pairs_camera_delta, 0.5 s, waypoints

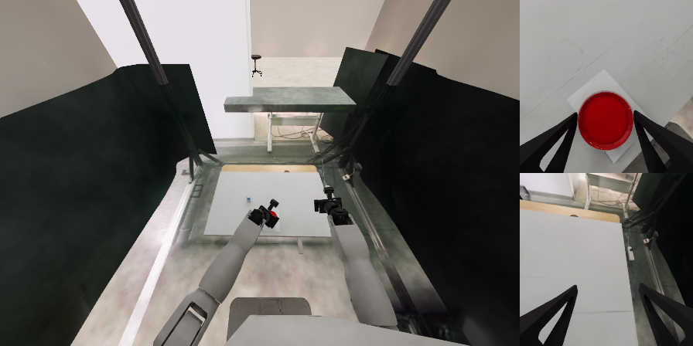R 366 158 830, 11 -18 98, 99 -10 -13, 89. L 62 258 868, 38 23 89, 74 50 -45, 81. Base. Camera 874, 0 -67 -75

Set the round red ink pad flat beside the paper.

R: position x=+0 y=+0 z=+0 | L: position x=+113 y=+3 z=+1 rotation rx=-0.4 ry=+4.7 rz=+5.4 grip=-10 | base forward=+0 left=+0 turn_left=+0.0
